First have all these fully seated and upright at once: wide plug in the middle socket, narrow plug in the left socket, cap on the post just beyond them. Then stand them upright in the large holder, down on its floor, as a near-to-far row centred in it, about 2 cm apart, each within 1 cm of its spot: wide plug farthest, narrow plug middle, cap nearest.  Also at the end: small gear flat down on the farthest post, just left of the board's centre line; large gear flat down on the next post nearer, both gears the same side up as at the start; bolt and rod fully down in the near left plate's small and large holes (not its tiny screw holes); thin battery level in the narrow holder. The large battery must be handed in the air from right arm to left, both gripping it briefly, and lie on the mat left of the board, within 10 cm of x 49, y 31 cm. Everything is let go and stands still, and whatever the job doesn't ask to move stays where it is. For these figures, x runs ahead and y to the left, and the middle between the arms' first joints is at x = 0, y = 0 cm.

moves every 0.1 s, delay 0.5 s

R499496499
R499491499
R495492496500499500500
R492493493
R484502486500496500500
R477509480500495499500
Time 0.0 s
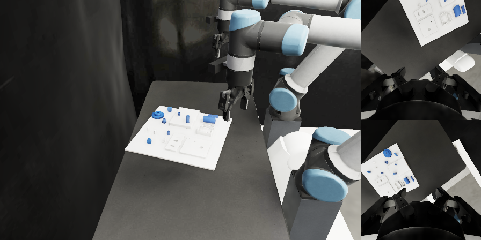C534 R549622567499600500571501570085 L543625441502600500570498571085

R467521471500492499500
R459531464500491499500
R449543455500489500500
R441552449500487500500
R434563442500486499500
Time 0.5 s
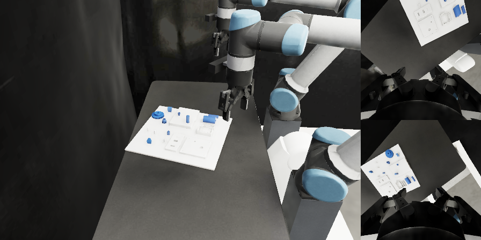C534 R546621565499600500570501572085 L543625441502600500570498571085

R430570437500484499500
R427577433500484499500
R425580432500483499500
R426581433500484499500
R427581434500484499500
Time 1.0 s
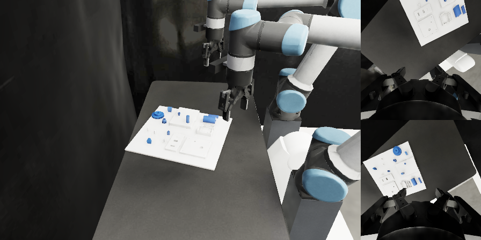C534 R531631553499600500562501579085 L543625441502600500570498571085

R433577439500485500500
R438574443500486500500
R447567451500488500500
R454560458500489500500
R464551467500492499500
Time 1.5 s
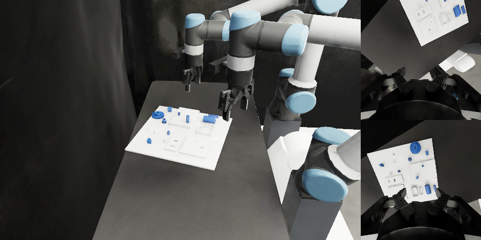C534 R509654533500600500548501588085 L543625441502600500570498571085

R472543474500493499500
R481535482500496499500
R488529488500497500500
R494520493
R497513496
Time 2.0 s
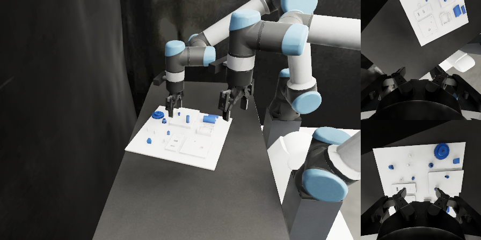C534 R491675517500600500535501594085 L543625441502600500570498571085

R499508498
R501505498
R502504499
R502503499
R502503499
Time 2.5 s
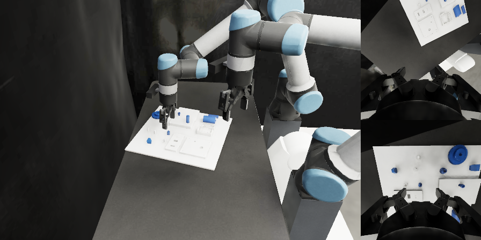C534 R487682514499600500532501595085 L543625441502600500570498571085

R502502499
R502502500
hold
hold
hold
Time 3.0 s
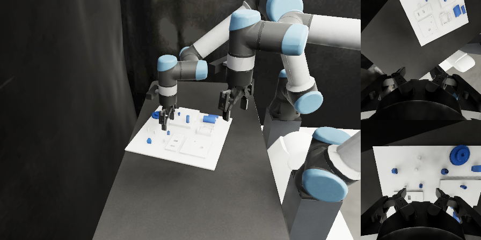C534 R487683513499600500532501595085 L543625441502600500570498571085

hold
hold
hold
R498503500500500500460
R497507500500500500460
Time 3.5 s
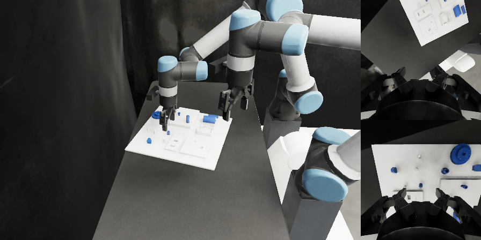C534 R487684513500600500532500595085 L543625441502600500570498571085

R498514500500500500460
R499521500
R499521500500500500460
R499519500500500500467
R499514500500500500480
R499509500500500500483
R499505500500500500491
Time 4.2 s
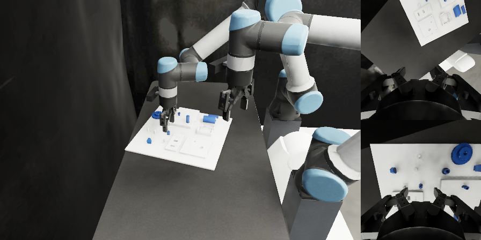C534 R487686513500600500532500595061 L543625441502600500570498571085

R500503500
hold
hold
hold
hold
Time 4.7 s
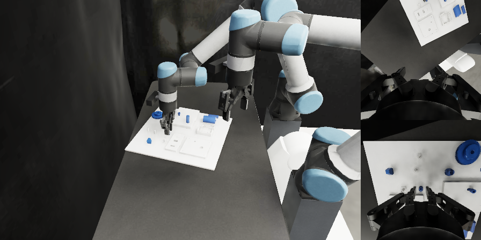C534 R487690513500600500532500595028 L543625441502600500570498571085

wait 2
R500499500500500500472
R500499500500500500472
R499500500500500500472
hold
R499495500500500500482
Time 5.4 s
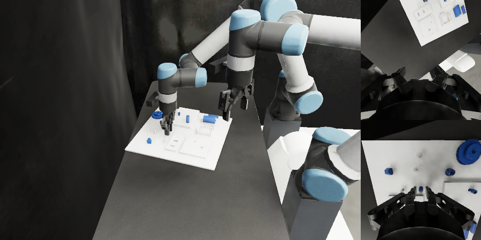C534 R487691513500600500532500595028 L543625441502600500570498571085

R499489500500500500488
R498485494500500500488
R496480488500500500488
R493480473
R489480458
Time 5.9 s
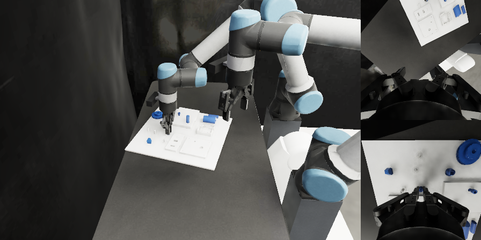C534 R487691513500600500532500595011 L543625441502600500570498571085

R489486457
R490494460
R493498471
R495500482
R497500490
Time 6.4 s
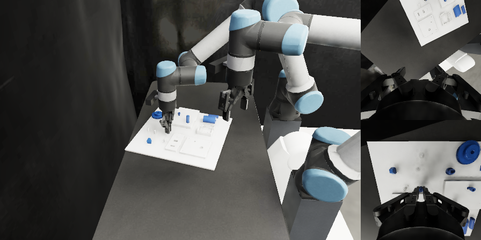C534 R486687509501600500532500595011 L543625441502600500570498571085

R498500494
R499500497
hold
hold
hold
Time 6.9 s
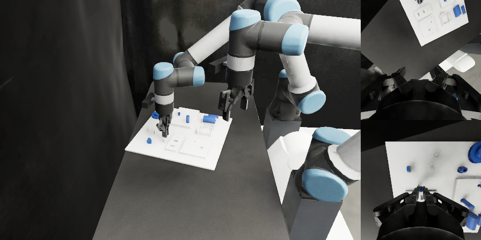C534 R484686500500600500532500595011 L543625441502600500570498571085

hold
hold
hold
hold
hold
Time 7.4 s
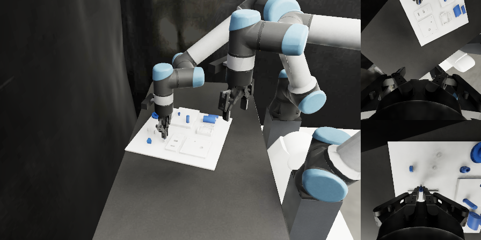C534 R484686499500600500532500595011 L543625441502600500570498571085

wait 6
R500500500
R500501500
hold
R500502500
R500503500
R500504500
R500504500
R500505500
R500506500
R500507500
R500507500
R500507500
R500506500
R500505500
R501504500
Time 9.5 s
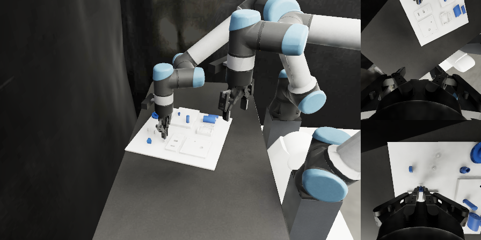C534 R483686499499600500532501595011 L543625441502600500570498571085

R501504500
R500503500
R500503500
R500502500
hold
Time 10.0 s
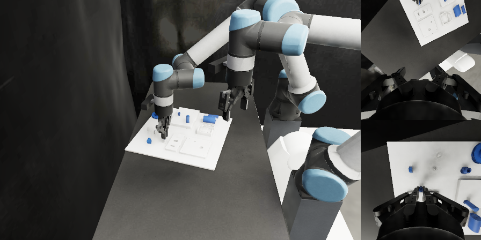C534 R483687499500600500532501595011 L543625441502600500570498571085

hold
hold
hold
R500499500500500500514
R500499500500500500512
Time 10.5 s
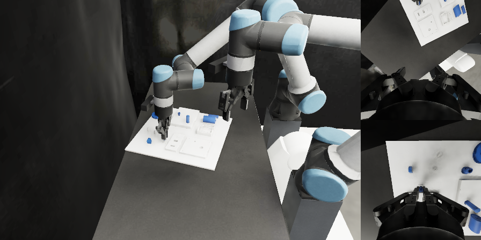C534 R483688499500600500532500595011 L543625441502600500570498571085

R500499500500500500512
R500499500500500500512
R500495500500500500509
R500491500
R499483500
R499476500
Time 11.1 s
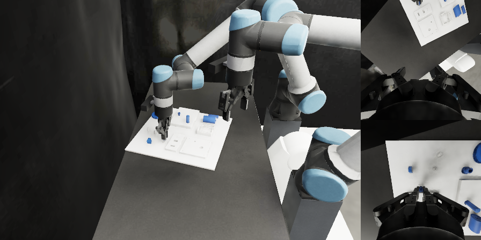C534 R483688499500600500532500595015 L543625441502600500570498571085

R495475499
R492477499
R478482497
R466488495
R456494493500499501500
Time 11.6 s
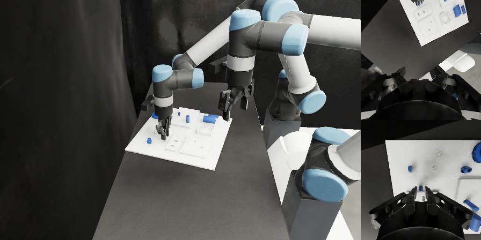C534 R484686499501600500532500595024 L543625441502600500570498571085

R450501492
R456506494
R465509495
R477508497
R486506499
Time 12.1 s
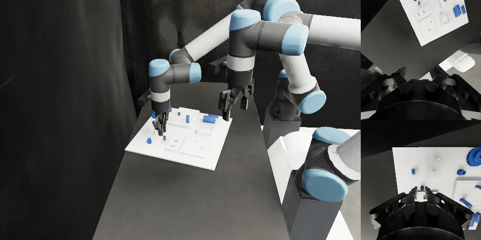C534 R478681498501600500532500595024 L543625441502600500570498571085

R492503500
R495501500
R498500500
hold
hold
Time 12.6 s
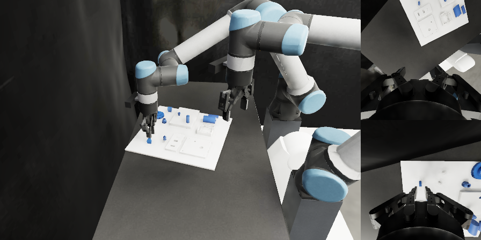C534 R468683496501600500531500595024 L543625441502600500570498571085

hold
hold
R502507500500497500500
R503515500500495500500
R501518500500495500500
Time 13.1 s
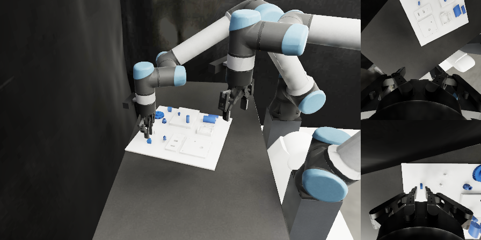C534 R466683496500600500531500595024 L543625441502600500570498571085

R500519500500496500500
R500515500
R500510500
R501507500
R501505500
R501503500
R501503500
R501502500
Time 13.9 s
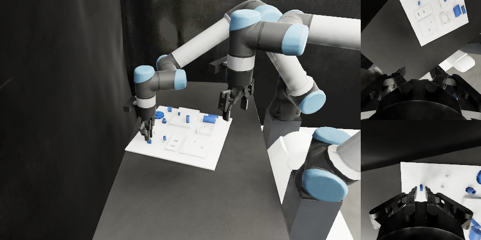C534 R466687496500600500527500596024 L543625441502600500570498571085

hold
hold
hold
hold
hold
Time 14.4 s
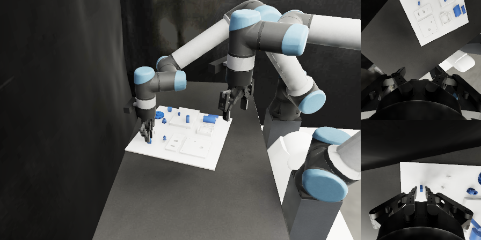C534 R466688496500600500527500596024 L543625441502600500570498571085

R500499500500500500476
R500499500500500500476
R500499500500500500476
hold
R500494500500500500486
R500489500500500500492
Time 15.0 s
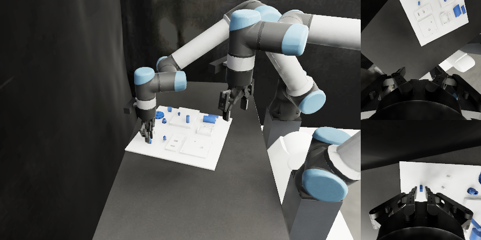C534 R467689497500600500527500596024 L543625441502600500570498571085

R505483498500500500492
R509477497500501501492
R528477491
R547480486500503501492
R563487482500504501492
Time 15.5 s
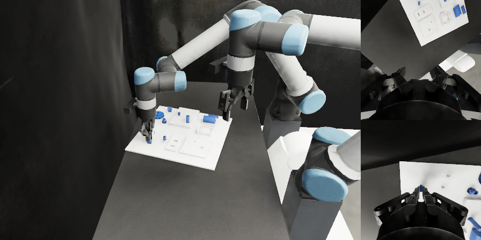C534 R467689497501600500527500596008 L543625441502600500570498571085

R573494479500505501492
R564502482500504501492
R552509485500503501492
R534508490
R520505494
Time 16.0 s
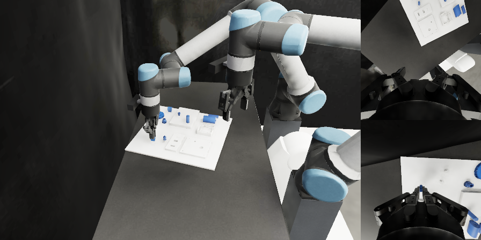C534 R474684495501600500528500596008 L543625441502600500570498571085

R510502496
R504499498
R501498498
R499498499
R498498500
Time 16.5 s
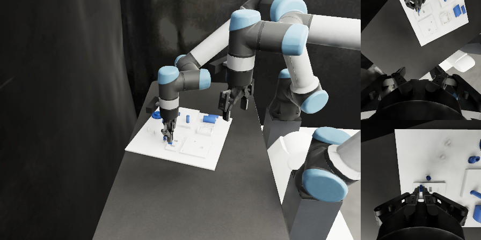C534 R491686491500600500531500595008 L543625441502600500570498571085

R498498500
R498499500
hold
hold
hold
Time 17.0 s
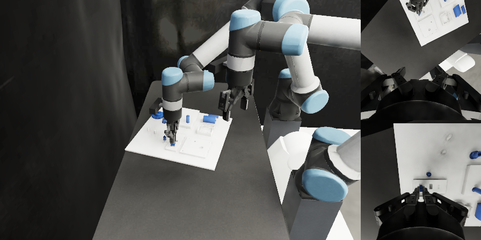C534 R492686490500600500532500595008 L543625441502600500570498571085

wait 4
R501503501500500499492
R502503502
R502506502
R502507501
R502508501
R501509500
R501509500
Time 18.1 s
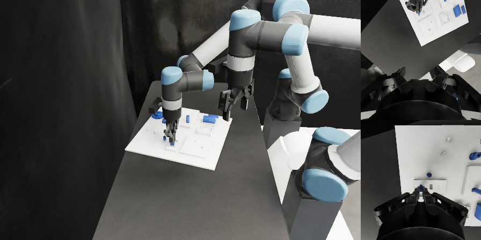C534 R492685490500600500531500595008 L543625441502600500570498571085

R501509500
R501508500
R502507500
R502506500
R502505500
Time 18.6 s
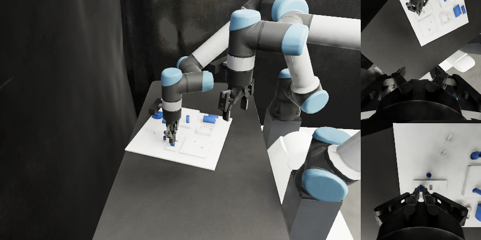C534 R492687490500600500531500595008 L543625441502600500570498571085

R501505500
R501505500
R501505500
R501505500
R502504500
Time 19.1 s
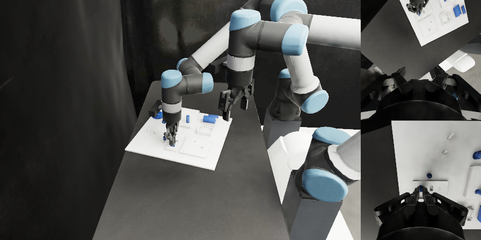C534 R492689490500600500531500595008 L543625441502600500570498571085

R502503500
R502503500
R502503500
R502503500
R502502500
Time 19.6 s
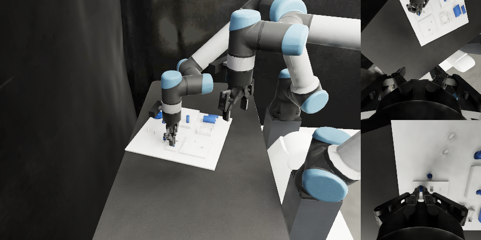C534 R492689490500600500531500595008 L543625441502600500570498571085

R502502500
R502502500
R502502500
R502502500
R502502500
R502502500500500499514
R501502500500500499510
R502502500500500498510
R502502500500500499510
R502499500500500499505
R501494500
R500487500
R499480500
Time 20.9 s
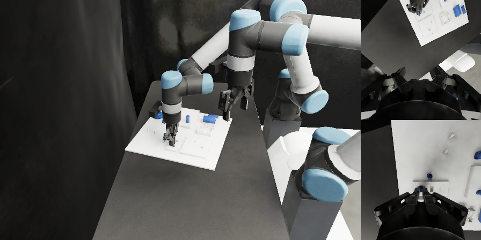C534 R492689490500600500531500595013 L543625441502600500570498571085

R498480502500500501507
R498482504499500501507
R497485516499499501507
R496488528499498501507
R495490551
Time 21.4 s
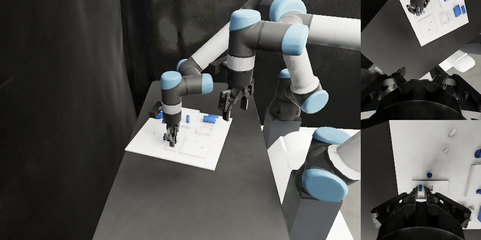C534 R493689490502600500531499595018 L543625441502600500570498571085

R494491570500496501500
R493492592500495501500
R492492609500494502500
R491493621500494502500
R491494628500493502500
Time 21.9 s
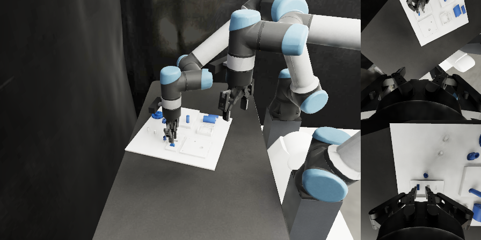C534 R492686495502600500531500595025 L543625441502600500570498571085

R492495624500493502500
R493495618500494502500
R494496600501495501500
R495497583501496501500
R497498559501497501500
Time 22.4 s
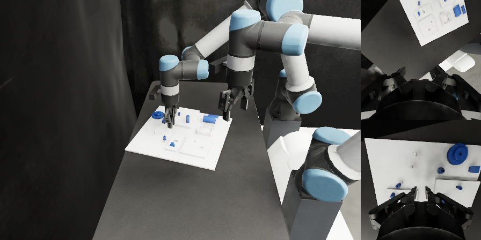C534 R489684525501600500525500597025 L543625441502600500570498571085

R498498541
R499498524
R499498514
R499498507
R499498504
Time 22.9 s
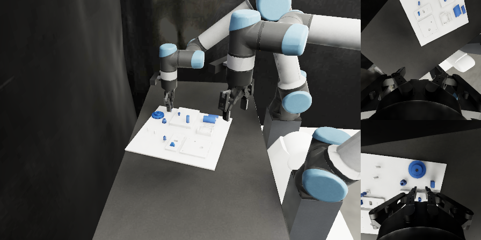C534 R487684556501600500520500598025 L543625441502600500570498571085

R500498502
R500498501
hold
hold
hold
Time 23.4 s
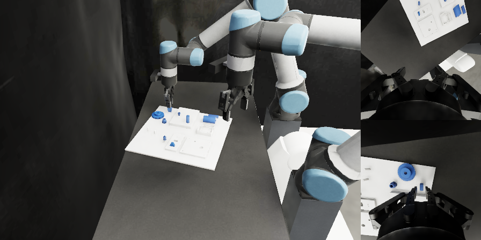C534 R486684562501600500519500598025 L543625441502600500570498571085

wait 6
R501508500
R502516500
R501518500
R500519500
R500515500
R500511500
R500508500
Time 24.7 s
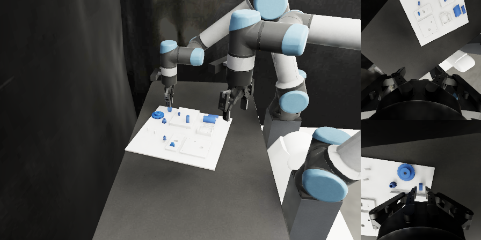C534 R486684562500600500519500598025 L543625441502600500570498571085

R500506500
R500505500
R500504500
R500502500
hold
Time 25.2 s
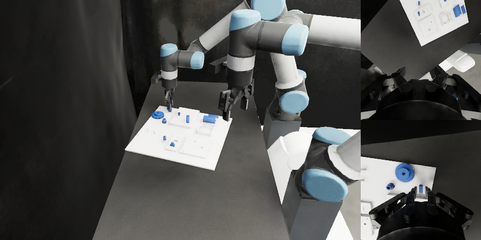C534 R486688562500600500519500598025 L543625441502600500570498571085

hold
hold
hold
R500499500500501500475
R500499500500501500475
